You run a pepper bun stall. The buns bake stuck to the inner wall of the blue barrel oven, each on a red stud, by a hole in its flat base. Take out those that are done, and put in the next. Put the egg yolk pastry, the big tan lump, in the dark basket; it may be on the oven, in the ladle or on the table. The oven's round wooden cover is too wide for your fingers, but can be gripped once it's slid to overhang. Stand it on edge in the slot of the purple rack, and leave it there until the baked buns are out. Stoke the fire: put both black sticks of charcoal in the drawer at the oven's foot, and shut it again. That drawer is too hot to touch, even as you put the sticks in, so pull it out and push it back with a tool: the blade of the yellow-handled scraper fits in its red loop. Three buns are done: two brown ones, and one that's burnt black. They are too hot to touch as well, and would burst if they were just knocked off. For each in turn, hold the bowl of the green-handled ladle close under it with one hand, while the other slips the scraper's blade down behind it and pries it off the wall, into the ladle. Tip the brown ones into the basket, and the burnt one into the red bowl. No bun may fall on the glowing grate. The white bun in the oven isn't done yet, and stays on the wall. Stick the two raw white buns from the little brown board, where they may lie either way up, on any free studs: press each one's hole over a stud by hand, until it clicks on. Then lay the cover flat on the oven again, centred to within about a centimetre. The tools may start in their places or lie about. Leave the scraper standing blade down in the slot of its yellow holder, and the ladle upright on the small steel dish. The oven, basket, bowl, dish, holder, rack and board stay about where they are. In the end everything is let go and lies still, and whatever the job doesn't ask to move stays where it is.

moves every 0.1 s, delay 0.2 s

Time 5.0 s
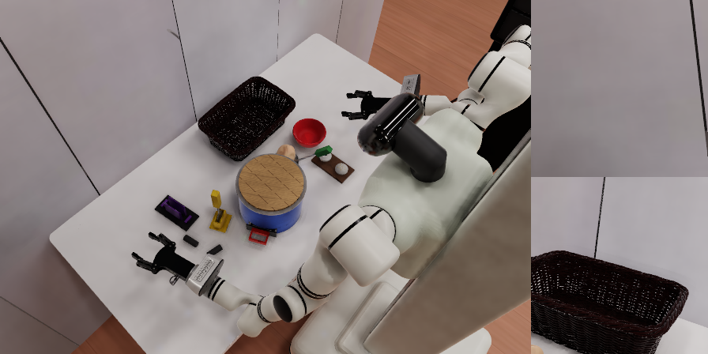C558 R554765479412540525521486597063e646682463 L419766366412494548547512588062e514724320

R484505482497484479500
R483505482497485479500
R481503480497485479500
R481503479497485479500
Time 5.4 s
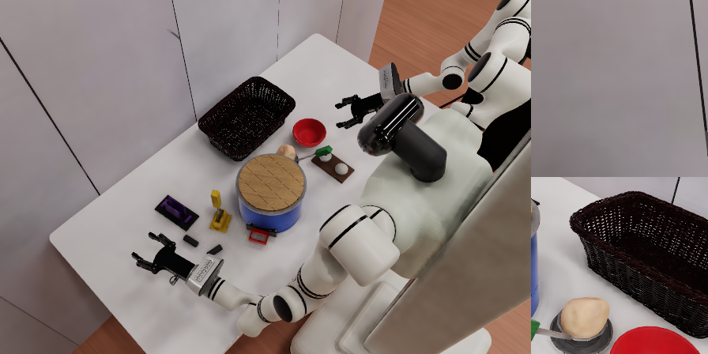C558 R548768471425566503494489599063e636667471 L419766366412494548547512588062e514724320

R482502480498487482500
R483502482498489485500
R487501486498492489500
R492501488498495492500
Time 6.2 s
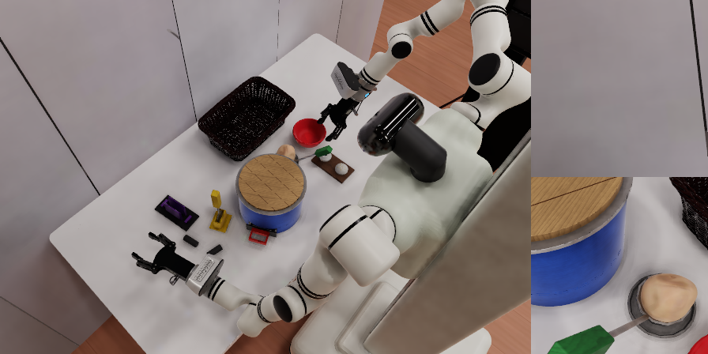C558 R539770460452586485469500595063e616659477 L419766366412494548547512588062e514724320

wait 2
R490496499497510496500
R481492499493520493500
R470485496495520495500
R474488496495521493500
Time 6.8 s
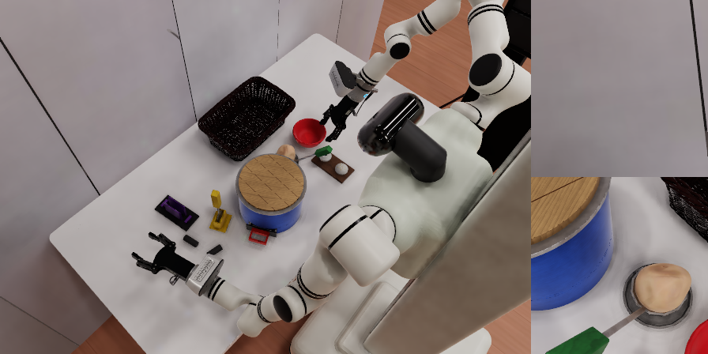C558 R536769460455588487487508599063e610656476 L419766366412494548547512588062e514724320

R476489493497519493500
R479491492498522493500
R484494489500521492500
R485495486501520492500
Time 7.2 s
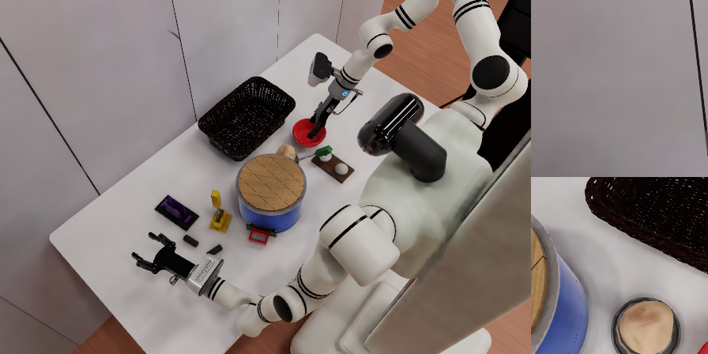C558 R527765458462592496525514596063e594650473 L419766366412494548547512588062e514724320

R486497485501521492500
R486497485501522492500
R488497484501523493500
R488497484501523494500
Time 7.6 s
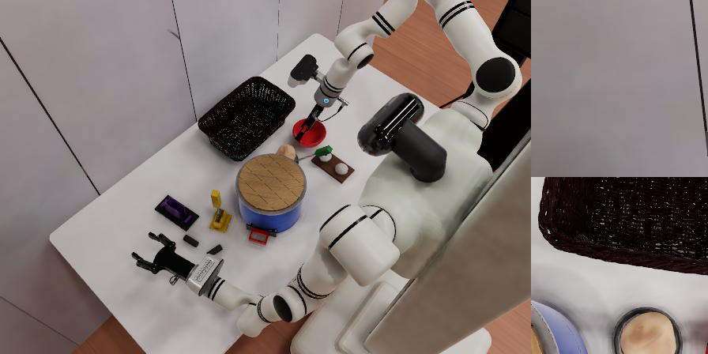C558 R522763453474596508558509581063e579647466 L419766366412494548547512588062e514724320

R488497484501523495500
R489498484501524495500
R491498485501520496500
R493499487501517497500
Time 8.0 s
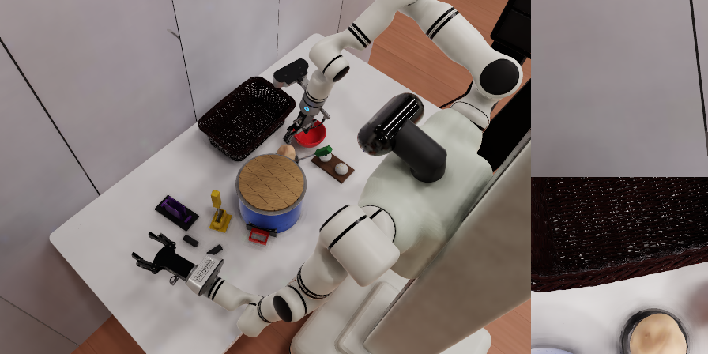C558 R517762448485598517584503554063e567648456 L419766366412494548547512588062e514724320

R495499491500513497500
R496499493500508498500
R499500496500504499500
R500500498
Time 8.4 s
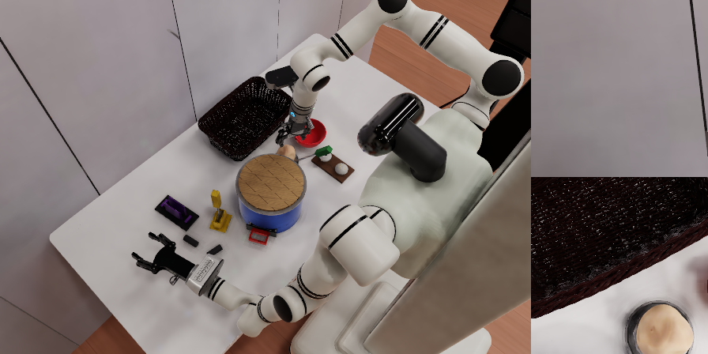C558 R514761444492598519593500536063e560650449 L419766366412494548547512588062e514724320

hold
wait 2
R495499499501489503487 L520500504506503492496
R490499498503478506487 L539499508511506483500
R489498500503475508479 L550498505513507479493e553492442
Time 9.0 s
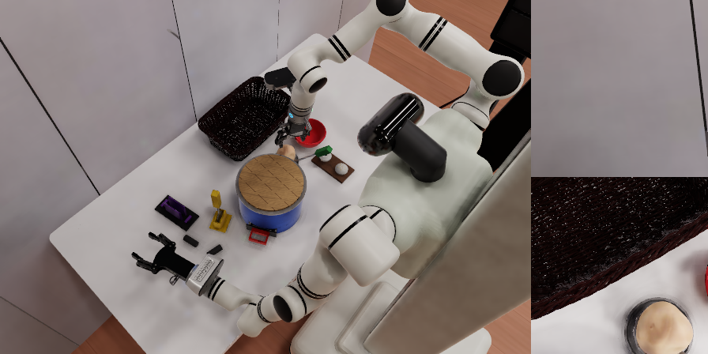C558 R513761443491598519591501541059e560649449 L420766368413495549549508587061e518723315

R489497501502475508486 L552498503514508478495
R489497501502475507480 L547499500513507480493
R490498501501475506486 L544499501512506481495
R492498501500475506480 L545499504512507481493
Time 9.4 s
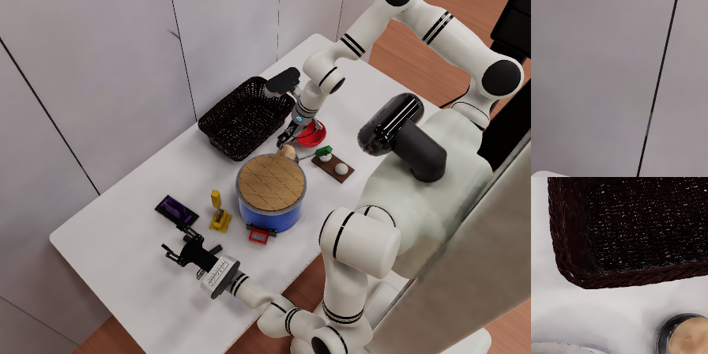C558 R509761442474595515569507572035e565647454 L441765372420509560556474579053e533719297

R493498502500476506487 L545499503512508481495
R494499502500476505486 L544500502513507481493
R494499501500476505491 L543500503513507482500
R495499501501477507493 L543498503513508483494
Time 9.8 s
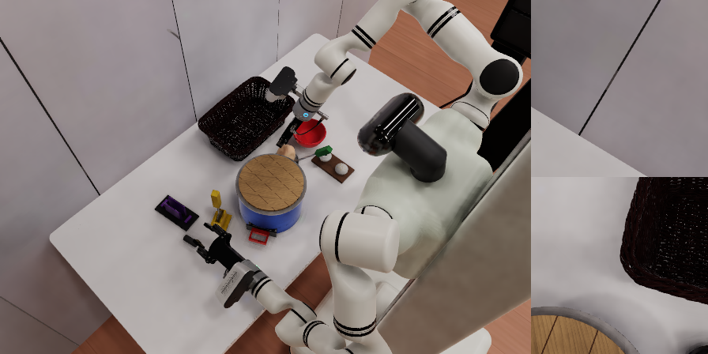C558 R506760441463593503534511593013e571647460 L460765375432518571552443564044e537713286

R494498501502477508500 L542498502513508483500
R495499501504477509495 L542499502514508483500
R494499501504479510500 L541499502514508483500
R496500500504481509500 L540499501514508483500
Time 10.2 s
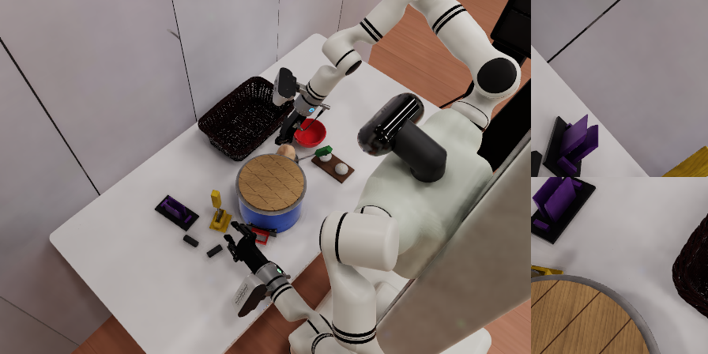C558 R503759441453588491498509600000e577650466 L479764377445517582539419543039e535708280

R496500500503484508500 L540499500514508483500
R498500501503489505500 L540500500514509484500
R499500501501494503500 L539499500515509484500
R499500501500496502500 L534499501514507486500
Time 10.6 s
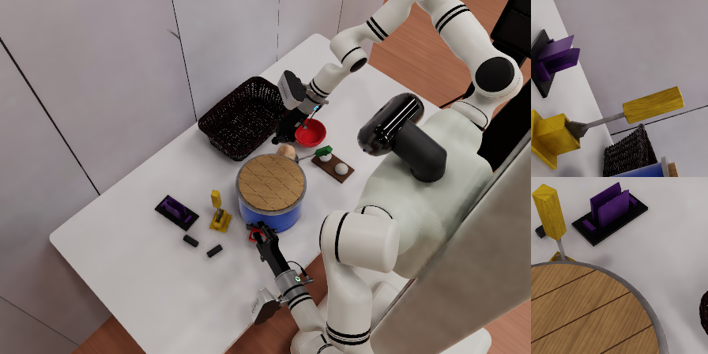C558 R501759441447583484472501596000e581652469 L496764377459511591519404520039e531708281

L530499501512506489500
L522499502508504492500
L515499502505503494500
L507499501503502497500
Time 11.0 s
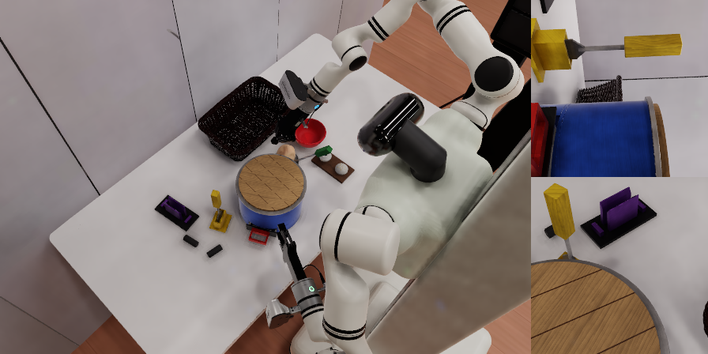C558 R501759441446582482469501595000e583654470 L508764377468502595503400503039e530712285

L502500500
hold
hold
hold
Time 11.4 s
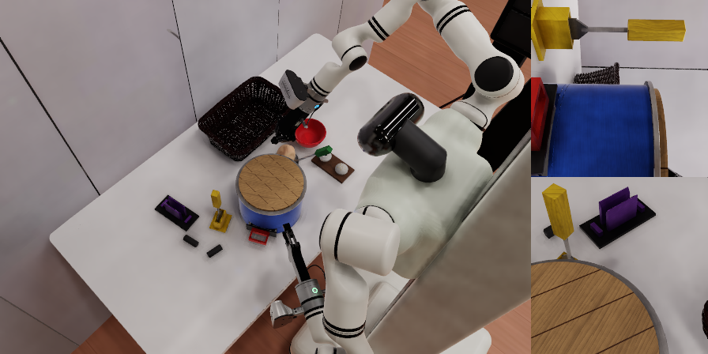C558 R501759441446582482469501595000e582654469 L510764377470500595500400500039e530714287

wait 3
R486503495 L499502508
R473507490 L498504515
R479506487 L497504513
R485510487 L496503512
R482513490 L495504515
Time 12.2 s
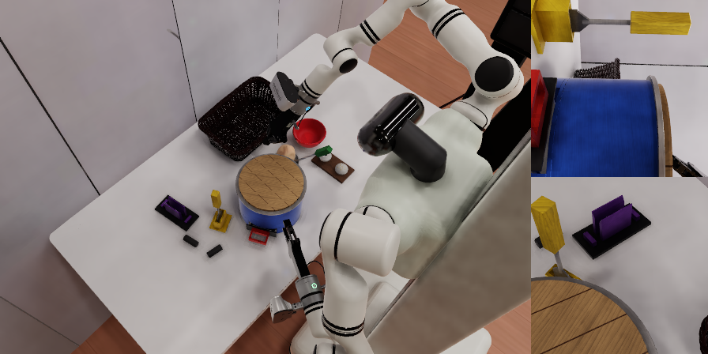C558 R494761439445582482469500595000e578658467 L510765382470500595500400500039e529715289

R488514489 L494502516
R498514492 L494500515
R503508489 L496500508
R505503482 L498499503
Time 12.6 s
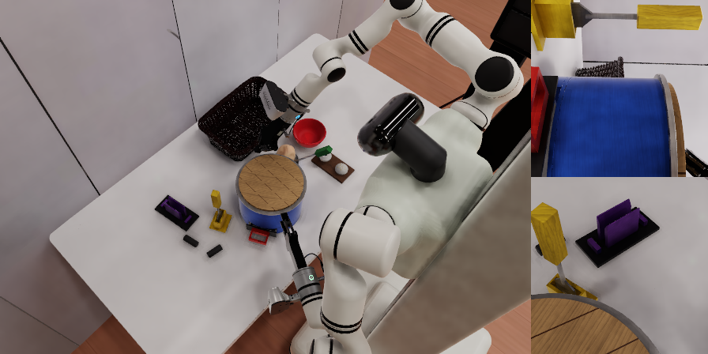C558 R489766437446582482469500595000e573661465 L508766387470500595500400500039e529716291

R503499483
R503499486502497501500
R504500487
R504501486
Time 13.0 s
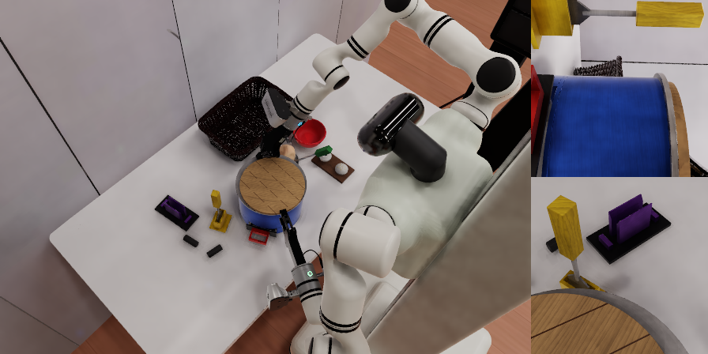C558 R491766432446582483472501596000e570660463 L508766388470500595500400500039e528717292

R503502493
R503502493
R503501492
R504501491
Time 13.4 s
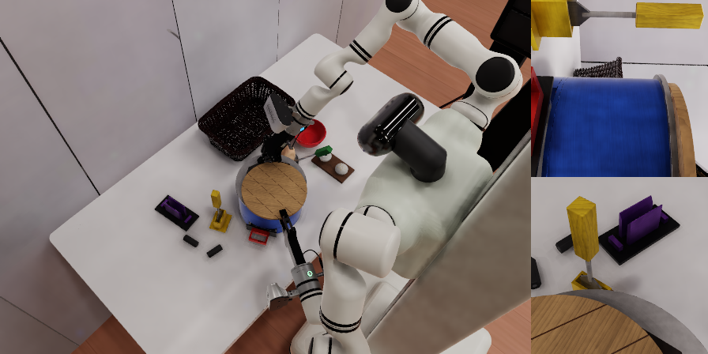C558 R491766429445582483470499595000e571662463 L507766388470500595500400500039e528717292

R503502492
R503501492
R503501491
R502501493
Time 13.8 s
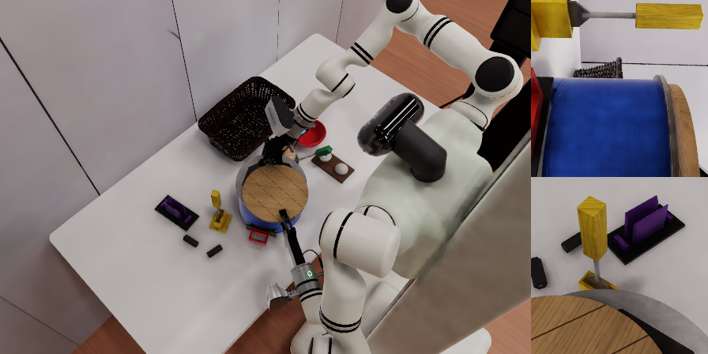C558 R492766426445582483470499595000e572663464 L507766388470500595500400500039e528717292

R502501496
R501501497
R501501498
R501500498
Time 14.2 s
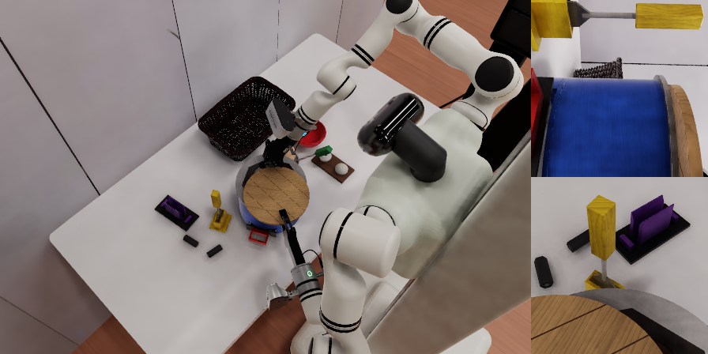C558 R493766425445582483470499595000e572664464 L507766388470500595500400500039e528717292

R501500498
hold
hold
hold
L500500500500500500461
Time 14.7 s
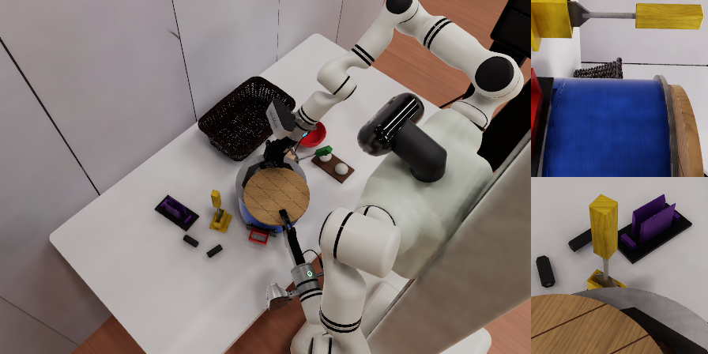C558 R493766425445582483469500595000e572664464 L507766388470500595500400500039e528717292

L500500500500500500461
L500500500500500500475
L500500500500500500493
L500500500500500500492
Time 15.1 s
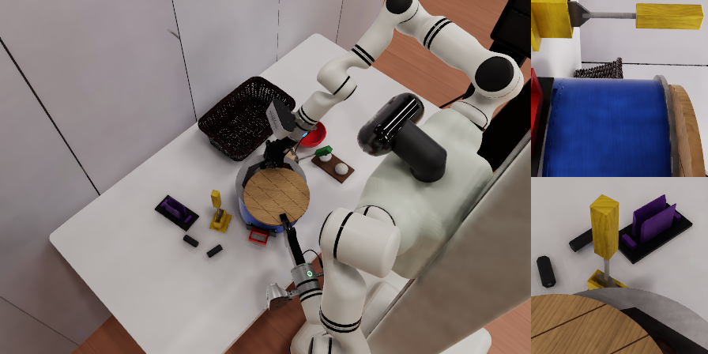C558 R493766424445582483469500595000e572663464 L507766388470500595500400500008e528716290

L500500500500500500492
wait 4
R498488507 L501488497
R495476515 L501475494
R503474522498501499514 L489471497494502501492
R514478525496501498509 L478475503488504503492
R529489523493501496521 L467478507485505505492
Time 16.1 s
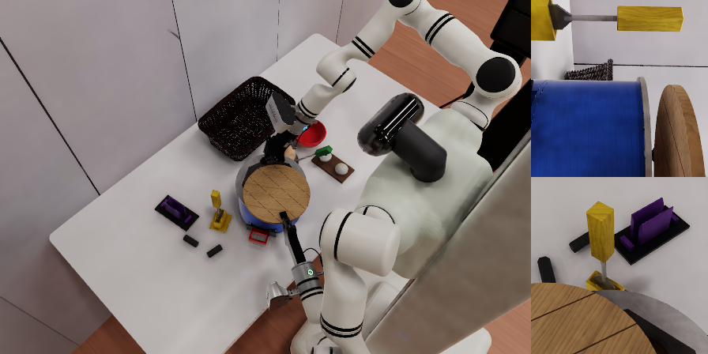C558 R494760428447583481467501594002e575658465 L506759388471504596501400504008e526710284

R539499520490502494514 L465483510483506505492
R549509523488501489525 L464481512483506505492
R549509523486499487518 L465479513483506505492
R543508519485498489512 L465477514482507505492
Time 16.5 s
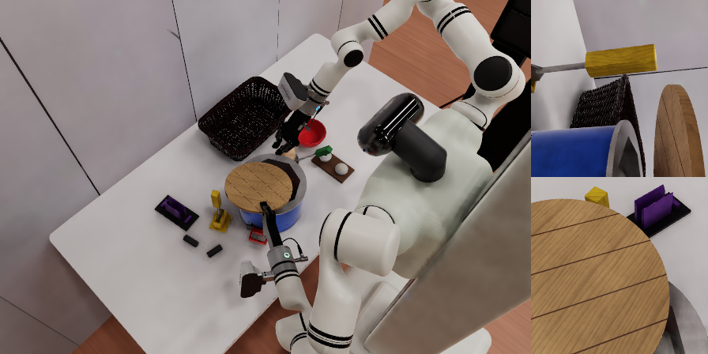C558 R508758436455584470463513592028e587659472 L491751391476525594508404528008e515696274

R538507514485498490500 L465476514482507505492
R525504508489498493500 L465473513483506505492
R517502503492498496500 L465472513482506505492
R507500500496499498500 L464470513482506506492
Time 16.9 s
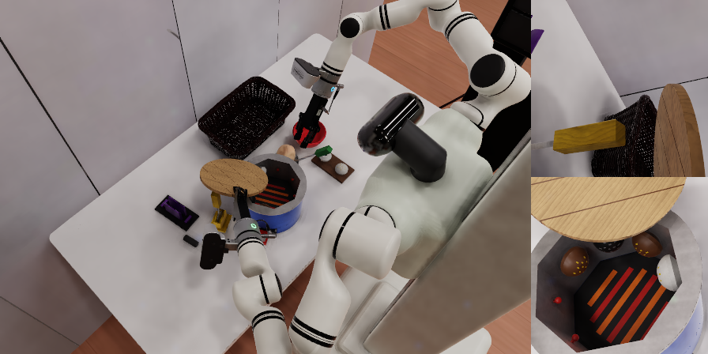C558 R522760443467582453463534586039e597669475 L474742396480547586517415550008e500684276

R503501501 L463468514482507507492
L462474512482507507492
L461477511483506507492
L464485510483505506492
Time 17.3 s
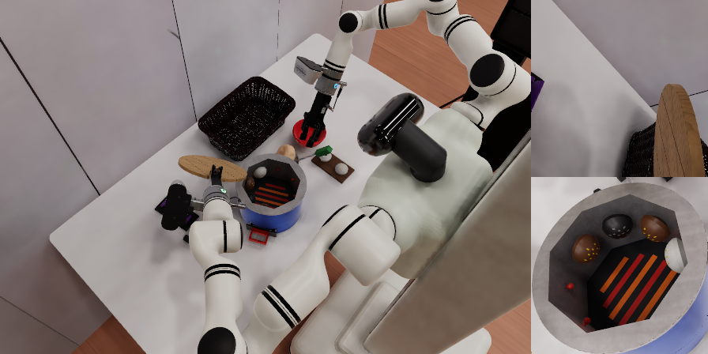C558 R524760443469581450463538585039e597671475 L460732400484567572527433569008e482668288

L468490511483505506492
L473499509483506505492
L477505509484507505492
L480513508484507504492
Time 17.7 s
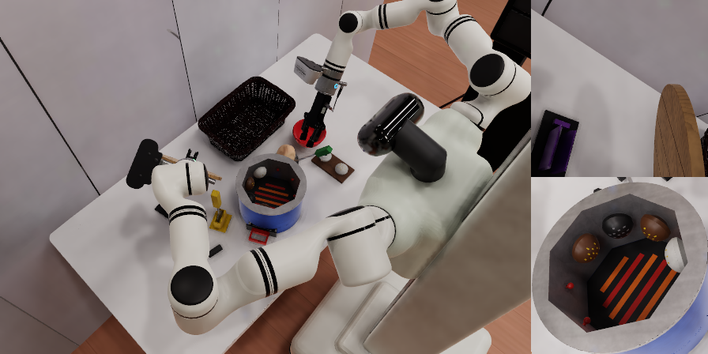C558 R524760443469581450463538585039e597671475 L446729402483583553539456581008e472657305

L482517508484507504492
L484521507484507504492
L485523506484507504492
L487521506486506504492
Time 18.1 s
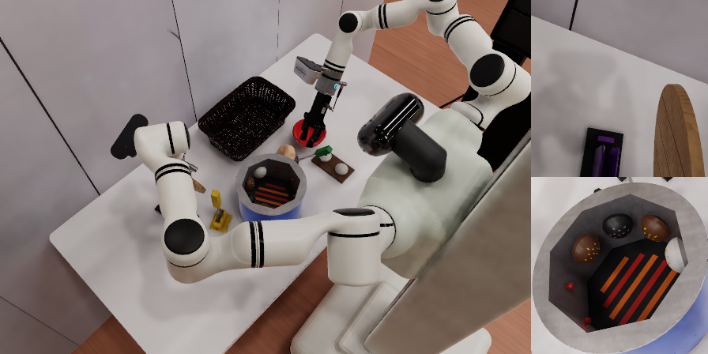C558 R524760443469581450463538585039e597671475 L438737403482593533549479584008e469658323

L489518506487505504492
L493513504491503502492
L496509504494502501492
L497504502497501501492
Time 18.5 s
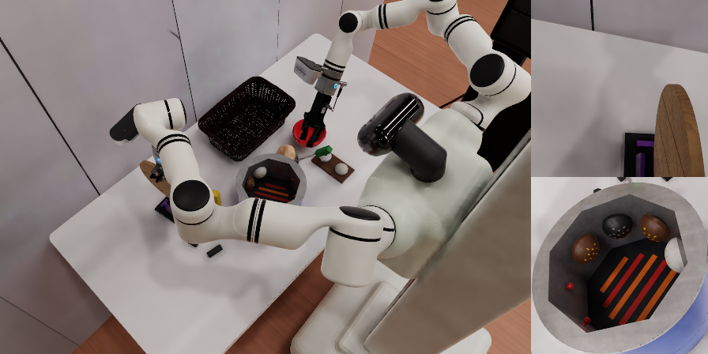C558 R524760443469581450463538585039e597671475 L433744404480596517556497583008e469661338

L499501502
L499500500
hold
hold
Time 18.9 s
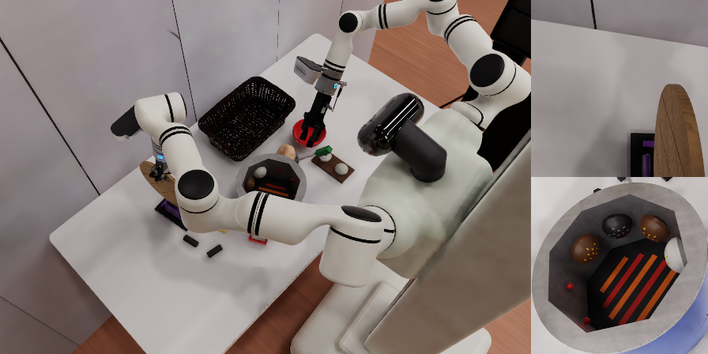C558 R524760443469581450463538585039e597671475 L432745404479597515557499582008e470662343

L500511501
L501520502
L502524501
L501521500
L500515500
L500512500
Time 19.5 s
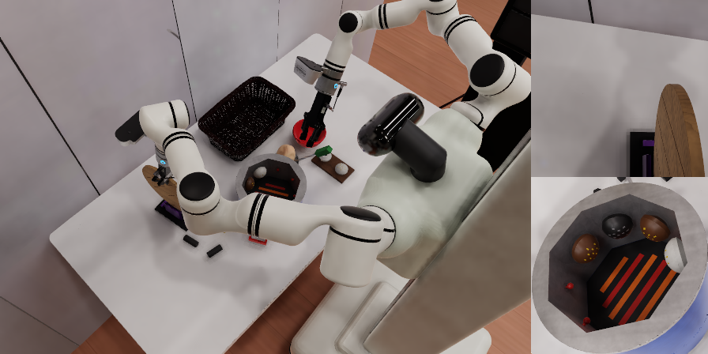C558 R524760443469581450463538585039e597671475 L433753405479597515557500582008e470666343

L499510500
L499510500
L499509500
L500507500
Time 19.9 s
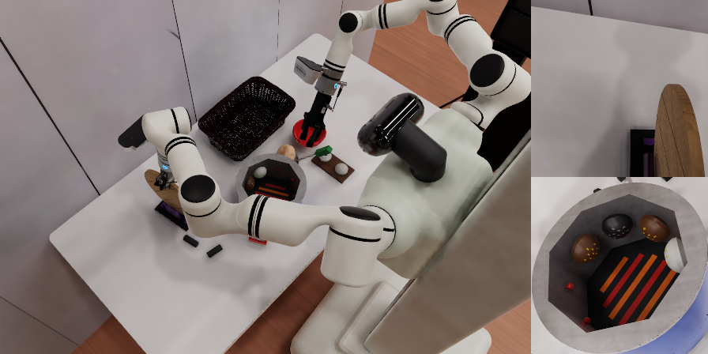C558 R524760443469581450463538585039e597671475 L433757405479597515557500582008e471668344

L500506499
L499507500
L499507500
L499504500500500500528
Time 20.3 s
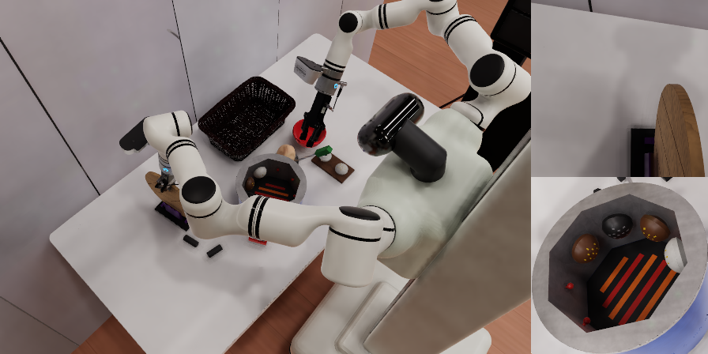C558 R524760443469581450463538585039e597671475 L433760405479597515557500582008e471670344

L499502500500500500528
L500501500500500500522
L500501500500500500505
hold
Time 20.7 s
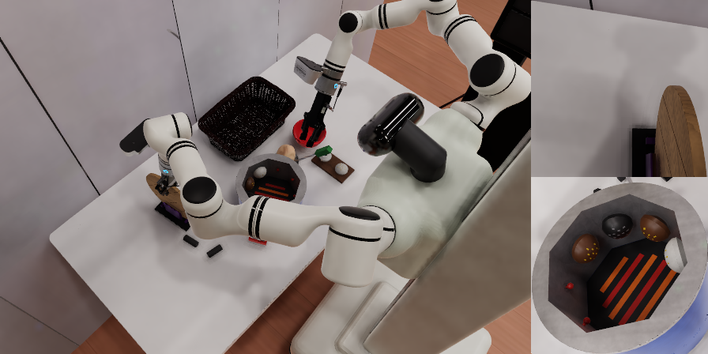C558 R524760443469581450463538585039e597670475 L433761405479597515557500582034e471670344

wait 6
R511494499506508496500 L503484498
R522488498513515491500 L506468496
R522487503516517492500 L506467497498510502500
R515489507516517493500 L507476498495518503500
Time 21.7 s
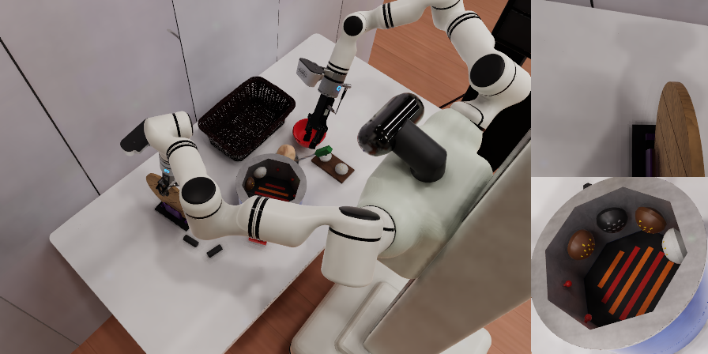C558 R530759440472587459477535591039e598662475 L434756404479597514557500582035e471668343

R513493502514517493500 L508488498494521503500
R509495499513518494500 L508495500494523504500
R507497494512518495500 L508499499493523504500
R506498491511517495500 L507499500492524504500
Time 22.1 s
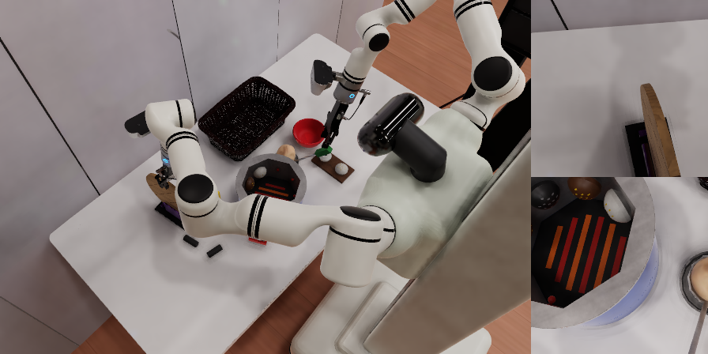C558 R539758442476596486512517598039e593642470 L437750403479597513579509561035e470664342

R506500488508514495500 L507499500493524504500
R505502490507512495500 L509500500493523504500
R505503493505509496500 L508500499493523504500
R504502493503505498500 L507499500493524504500
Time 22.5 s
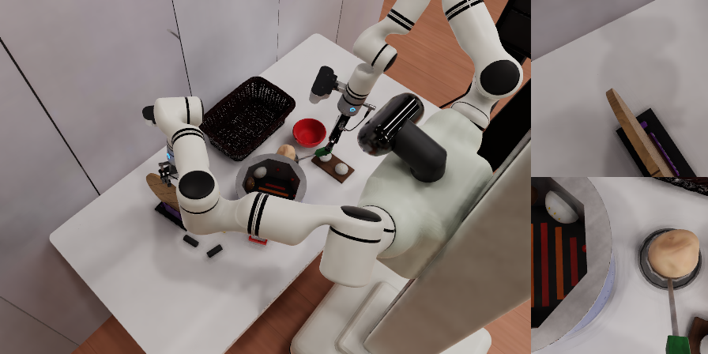C558 R541758439482598504540503592039e581634461 L440750403477597510594519528035e470663343

R503501496 L508500500492524504500
R501500498 L508500500492524504500
L509500500493524504500
L508500499493523504500
